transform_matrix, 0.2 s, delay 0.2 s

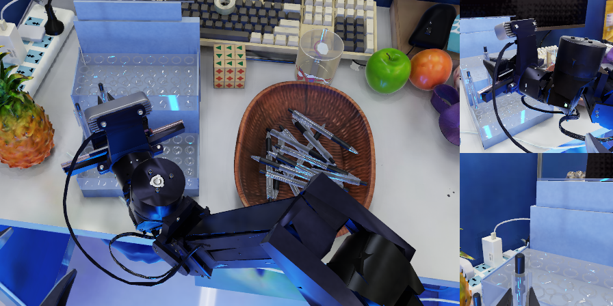R 452 133 162, 90 41 13, 41 -91 1, 9. L 216 185 185, 83 -55 -2, -55 -83 -1, 88. Camera -3 -1 724, 55 -5 -83, -4 -100 4
right matrix: -0.125 0.410 0.904 0.452 -0.049 -0.912 0.407 0.133 0.991 0.007 0.134 0.162; gripper: 0.009
left matrix: 0.011 -0.554 0.832 0.216 -0.015 -0.832 -0.554 0.185 1.000 -0.006 -0.018 0.185; gripper: 0.088

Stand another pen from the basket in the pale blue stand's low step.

right matrix: -0.124 0.418 0.900 0.452 -0.050 -0.908 0.415 0.133 0.991 0.006 0.133 0.147; gripper: 0.000
left matrix: 0.011 -0.554 0.832 0.216 -0.015 -0.832 -0.554 0.185 1.000 -0.006 -0.017 0.186
